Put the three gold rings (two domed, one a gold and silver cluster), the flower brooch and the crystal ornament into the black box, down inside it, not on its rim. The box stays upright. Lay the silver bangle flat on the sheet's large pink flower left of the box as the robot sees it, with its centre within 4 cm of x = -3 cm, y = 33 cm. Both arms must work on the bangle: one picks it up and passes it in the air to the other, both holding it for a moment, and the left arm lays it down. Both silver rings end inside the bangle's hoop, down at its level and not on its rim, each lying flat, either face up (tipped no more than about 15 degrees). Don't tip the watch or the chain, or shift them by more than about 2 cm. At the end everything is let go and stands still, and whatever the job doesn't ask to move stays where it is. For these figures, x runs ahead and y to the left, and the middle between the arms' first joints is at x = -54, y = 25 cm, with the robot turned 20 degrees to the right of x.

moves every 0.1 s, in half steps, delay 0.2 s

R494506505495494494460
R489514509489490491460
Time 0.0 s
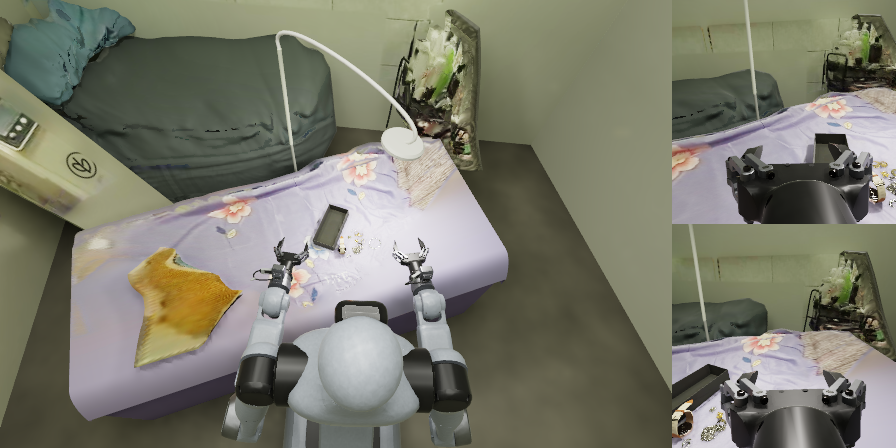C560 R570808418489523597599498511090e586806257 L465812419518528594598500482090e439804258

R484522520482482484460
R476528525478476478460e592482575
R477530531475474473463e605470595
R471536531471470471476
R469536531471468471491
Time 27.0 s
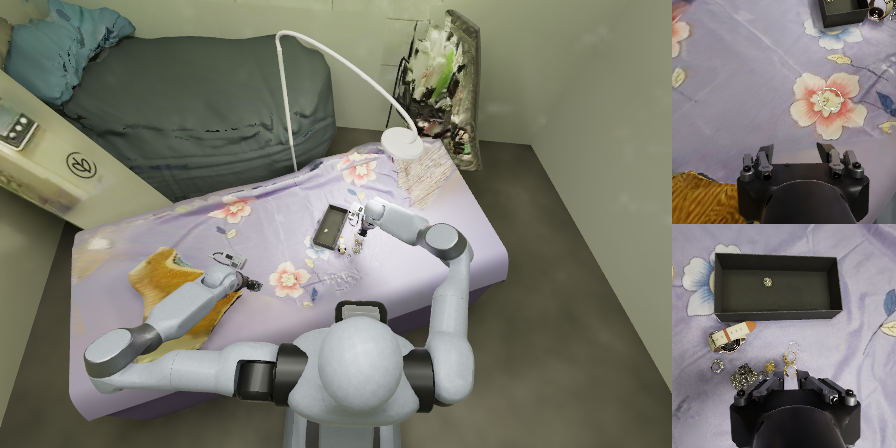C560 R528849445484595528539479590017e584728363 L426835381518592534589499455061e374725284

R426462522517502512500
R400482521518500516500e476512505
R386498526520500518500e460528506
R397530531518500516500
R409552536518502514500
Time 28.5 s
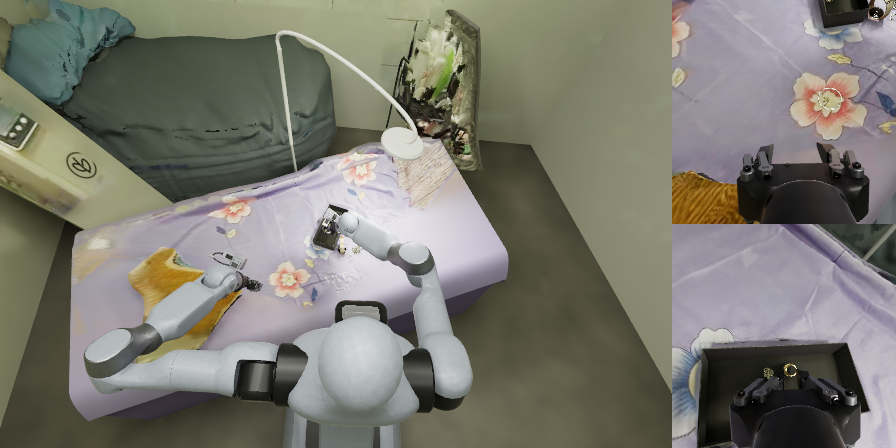C560 R493857460468580551546466582017e566754360 L426835381518592534589499455061e374725284

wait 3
R500500500500500500516
R500500500500500500516
R503482494500500500512
R507464487
R516434480500502500500
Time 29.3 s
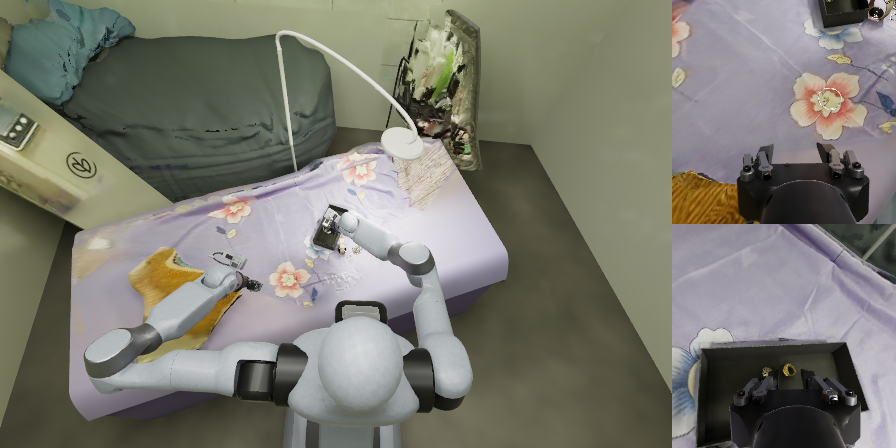C560 R493857460469580551547466582031e568753360 L426835381518592534589499455061e374725284

R523418469498504500500
R546420459492514499500
R563430451486524500500
R582466455484530498500
R597494463483532496500e529414505
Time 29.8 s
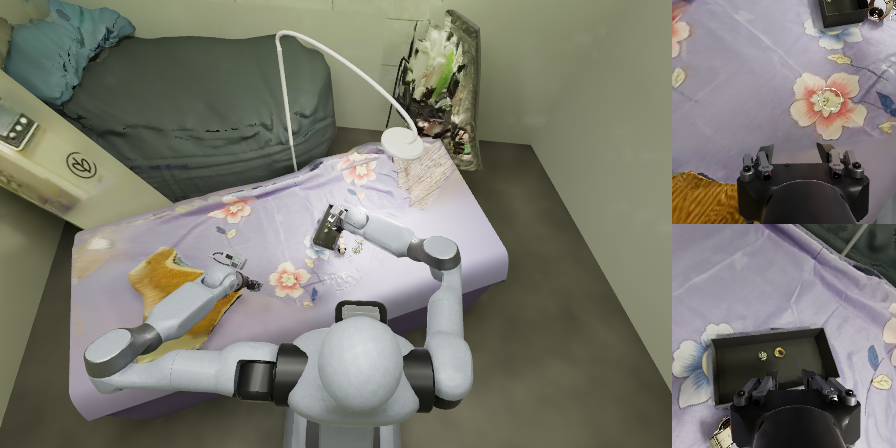C560 R504842453475583550555470578032e583744361 L426835381518592534589499455061e374725284

R586538479485524494500
R570562499491516495500
R538566502494510499500
R519556504498506498500e471510507
R503526510e473494509
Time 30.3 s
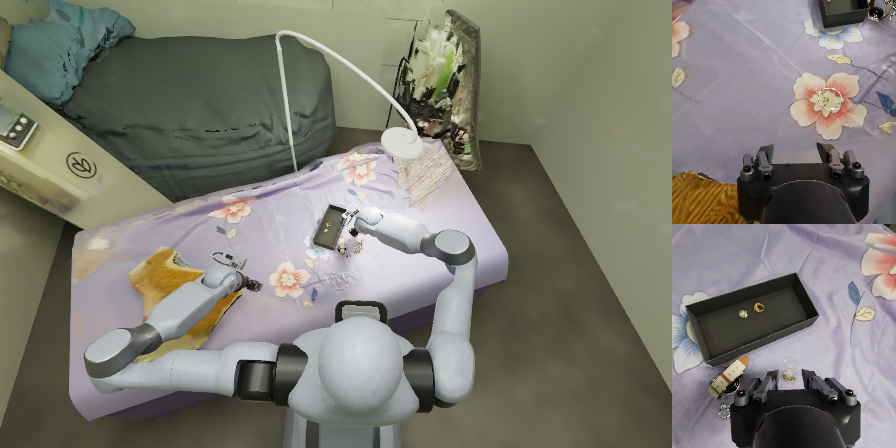C560 R523847447487589543570478567032e590735361 L426835381518592534589499455061e374725284

R503506508
R501496508
R498496504
R498496502
R498498502
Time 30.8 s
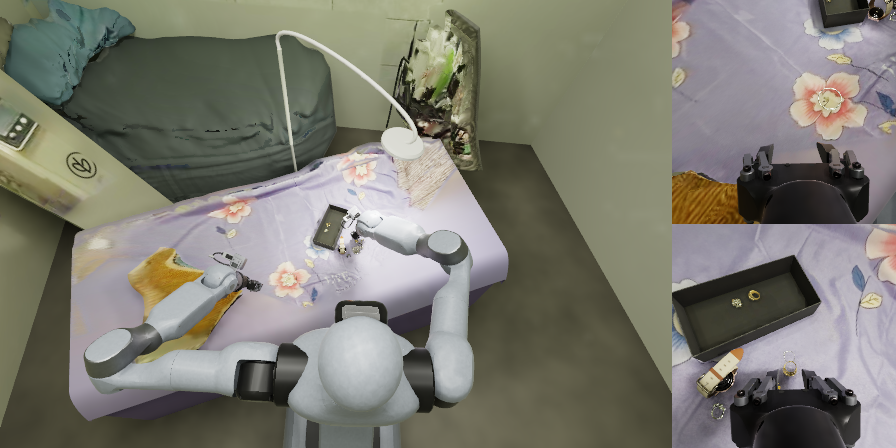C560 R525853447489590543571477566032e586736362 L426835381518592534589499455061e374725284

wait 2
R498506502
R496514504
R498522502
R500524502e478498504
R502518504e479492506
R505510508
R505506508
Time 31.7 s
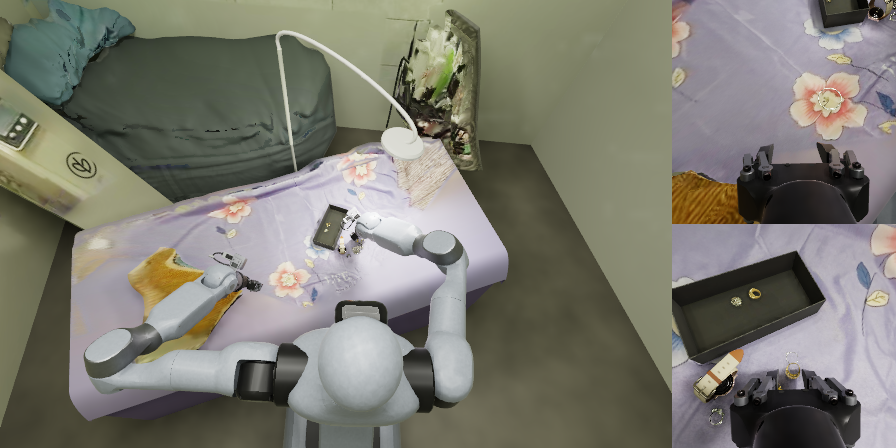C560 R524857448488590543572478566032e584737363 L426835381518592534589499455061e374725284

R500506502
R500506498
hold
Re494492503
Re494492503
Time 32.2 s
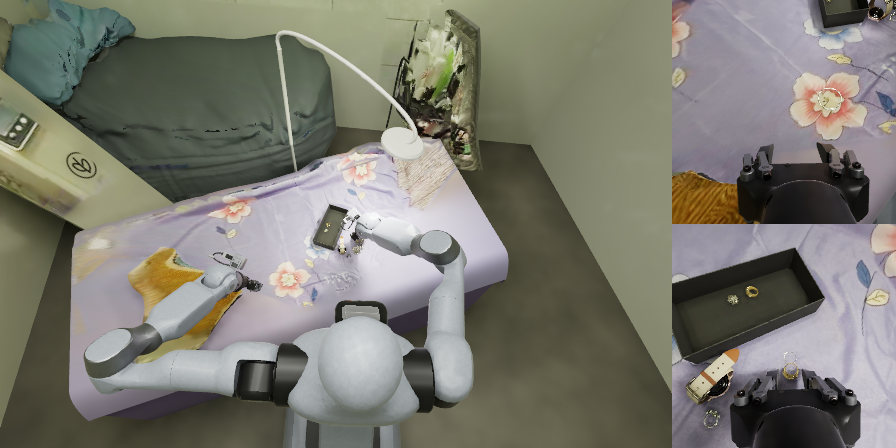C560 R525858449489589543572477566032e582737363 L426835381518592534589499455061e374725284

hold
R498496502
R498498502
hold
hold
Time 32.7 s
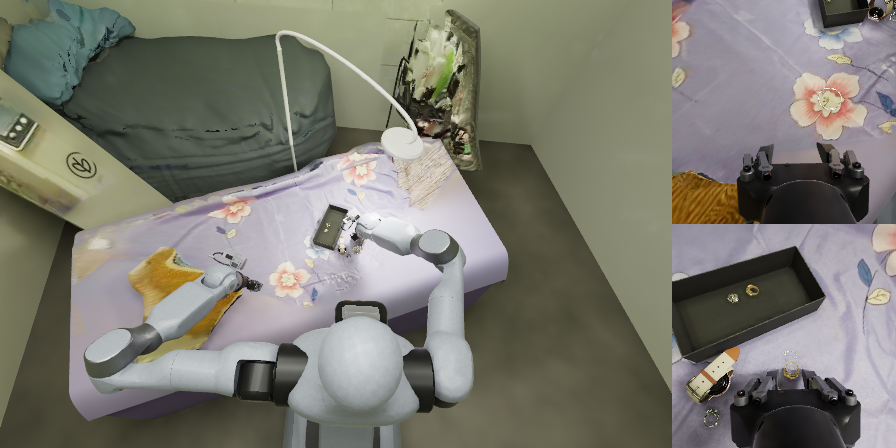C560 R525858449489589543571477566032e581736363 L426835381518592534589499455061e374725284

R500502500500500500495
R500504500500500500495
R500504498498500500495
R500504498498500500495
R502504498500500500495
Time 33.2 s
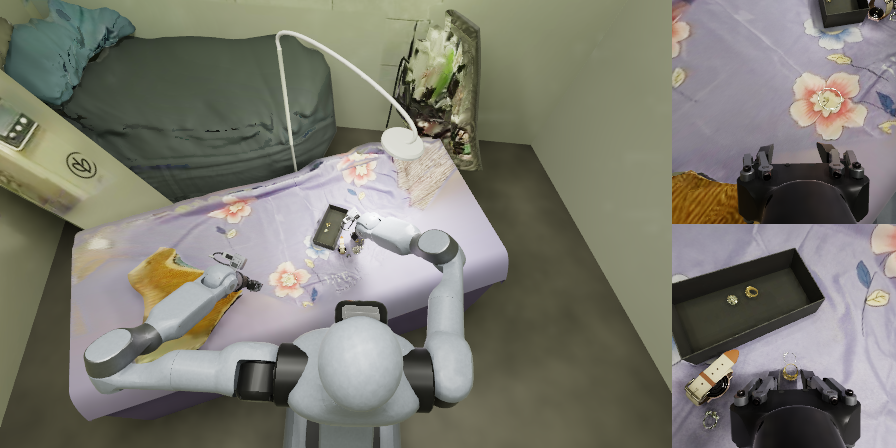C560 R524858449488589543571477566028e581736363 L426835381518592534589499455061e374725284

R502504498500500500495
R502504496500500500495
R504504498500500500495
R504504498500500500495
R504502498500500500495
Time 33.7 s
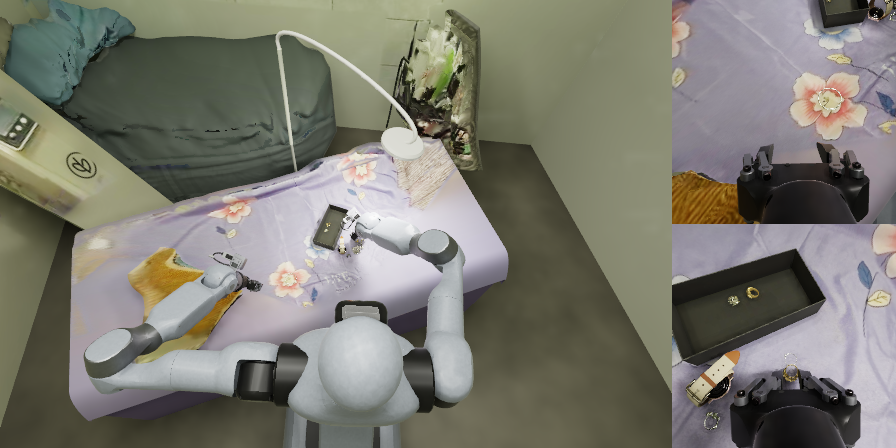C560 R524858449488589543571478566021e581736363 L426835381518592534589499455061e374725284

R504496496498500500495
R501488494498500500495
R501470492500500500508
R499458490
R497460490e506458503
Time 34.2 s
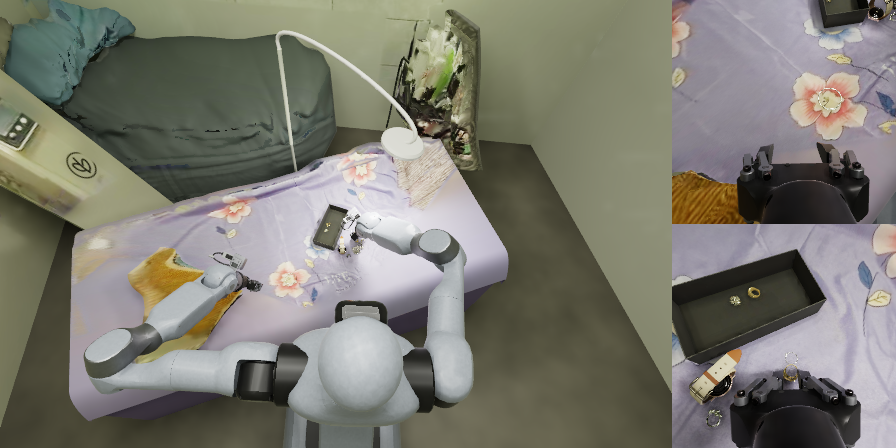C560 R524856448488589543571478566019e582734363 L426835381518592534589499455061e374725284

R495464490e500458502
R500480496
R500494496
R504502496
R504502498
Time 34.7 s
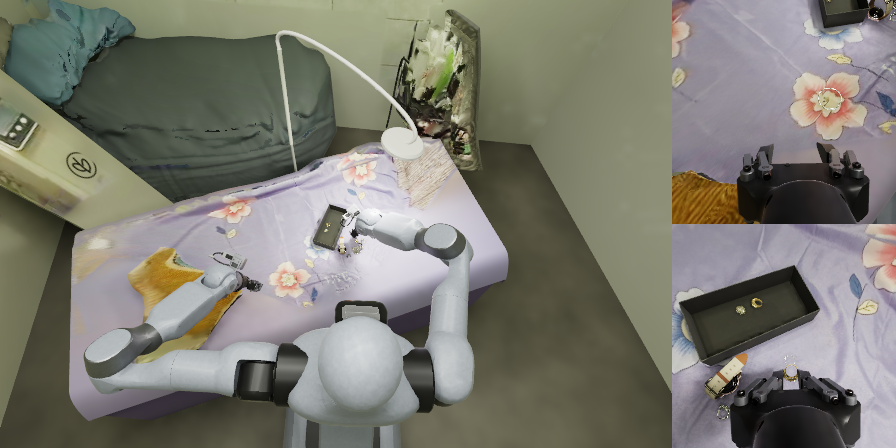C560 R523849447487589543571478566019e584727364 L426835381518592534589499455061e374725284

R504502500
R504502500
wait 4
R500484500
R496466498
R468448499500494502500
R441444496501488506500
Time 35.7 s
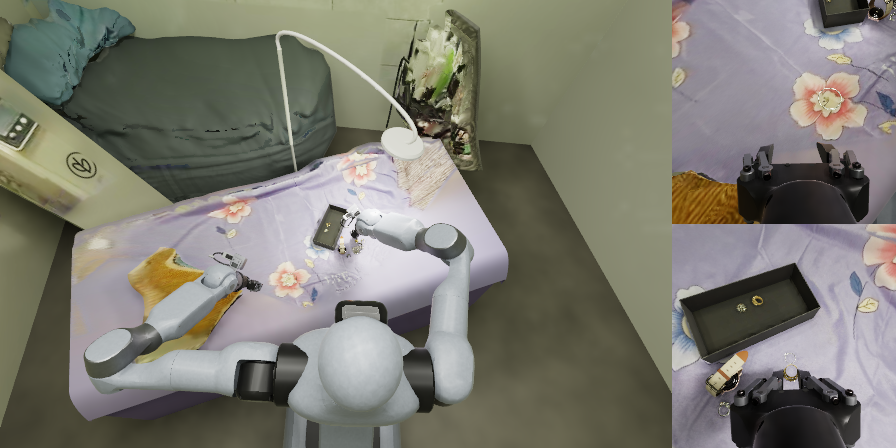C560 R524848446488590543571478566019e583726364 L426835381518592534589499455061e374725284

R409466494501484508500
R392490491501484508500e445500510
R399532497501486508500
R420562509501490506500
R455578513
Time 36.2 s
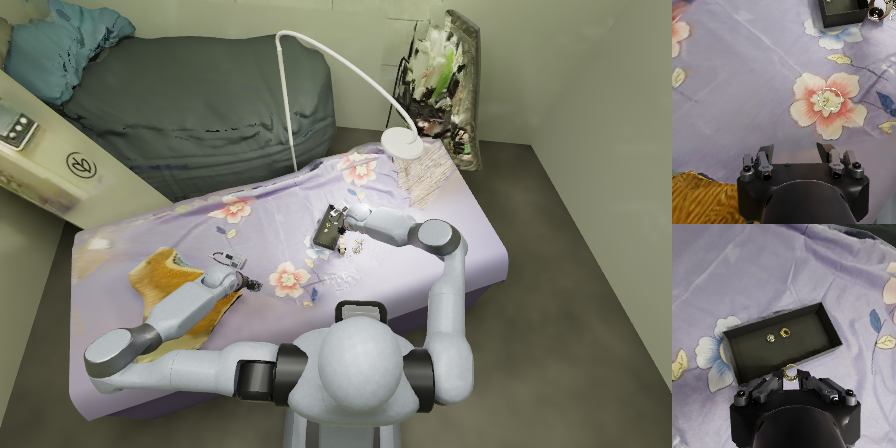C560 R505840445478588542565481574019e577724365 L426835381518592534589499455061e374725284

R472572519
R488554519
R493540509498500502500
R492518505
R496504502
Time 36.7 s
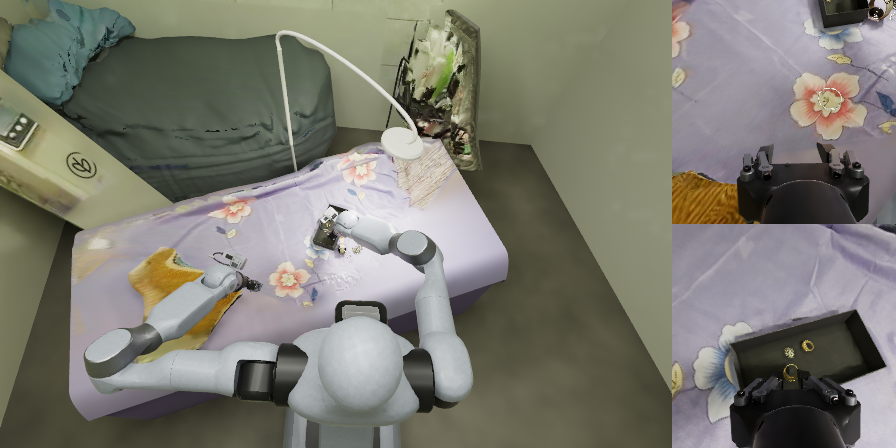C560 R496857448476588541562482576019e566739364 L426835381518592534589499455061e374725284

R494498501
R496498498
R496500496
R498500496
hold
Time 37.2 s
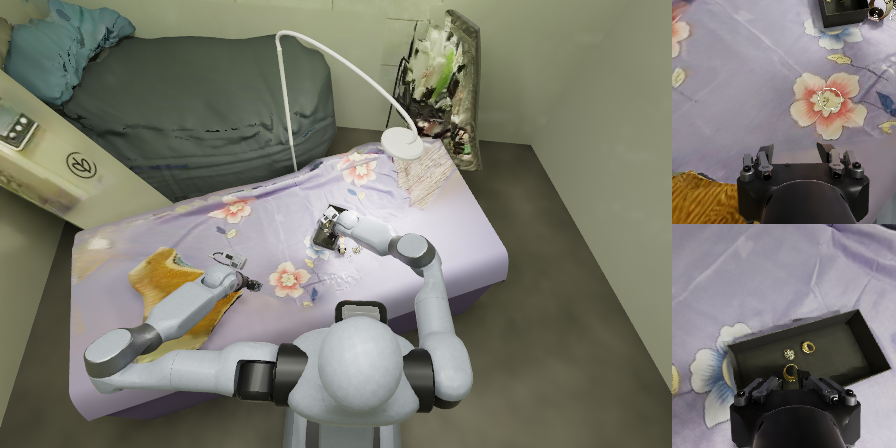C560 R495858449475588541563483576019e566743364 L426835381518592534589499455061e374725284

hold
hold
hold
R498500500500500500514
R498498500500500500509
R504480496500508500505
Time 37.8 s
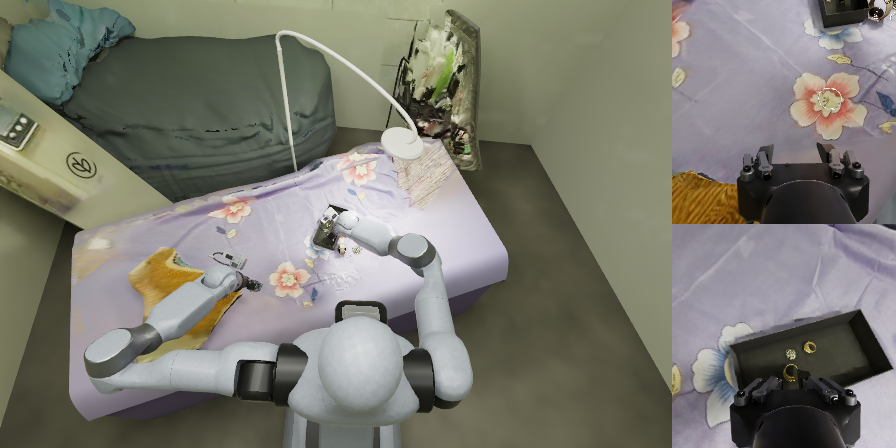C560 R495858449475588540562483576022e567742364 L426835381518592534589499455061e374725284

R507462491498514500500
R512444485494526505500
R522434484493536507500
R524446483491542507500
R523458486491546507500e522484500
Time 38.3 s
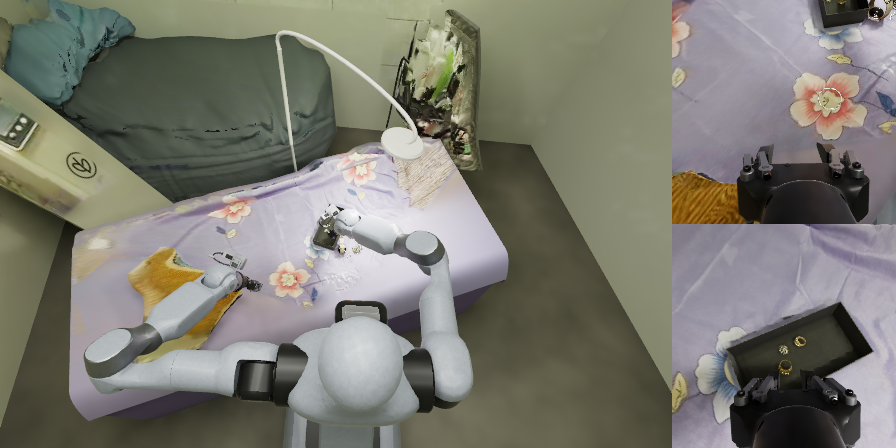C560 R499850447481589542574485565029e572740364 L426835381518592534589499455061e374725284

R525474485489546509500e514486500
R534476494490546505500
R538482498492548505500
R532488495491548507500
R537496492489548507500
